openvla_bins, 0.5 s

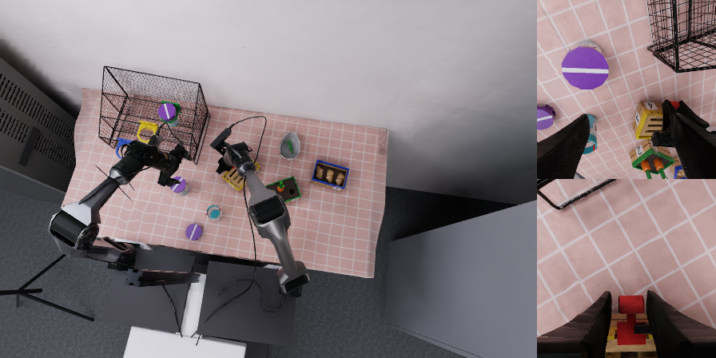R -156 -69 1233, -24 9 97, 64 -74 23, 32. L -297 -32 1096, 25 20 95, 44 -90 7, 78. Camera 1212, 1 -29 -96

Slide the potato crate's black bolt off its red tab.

128 128 128 128 128 128 77 128 128 128 128 128 128 199
